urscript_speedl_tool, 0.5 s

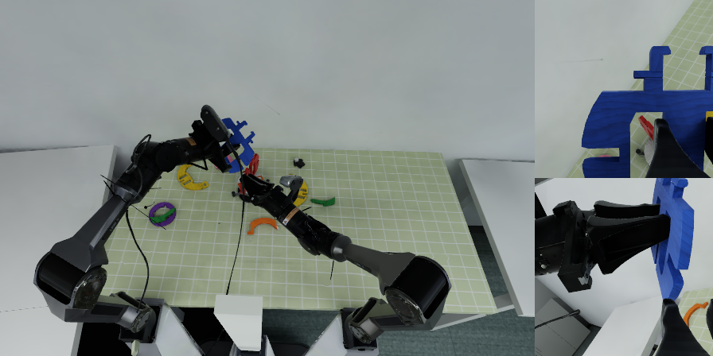R -35 651 428, -73 -8 68, 43 71 55, 24. L -80 595 505, 59 52 62, 56 28 -78, 28. Camera 944, 2 83 55, 100 -2 0

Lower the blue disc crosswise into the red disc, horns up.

speedl(in_tool([0.000, -0.002, 0.018, 0.00, 0.00, 0.00]), a=5) # right
rq_move(195) # right
speedl(in_tool([-0.001, 0.000, 0.000, 0.00, 0.00, 0.00]), a=5) # left
rq_move(255) # left
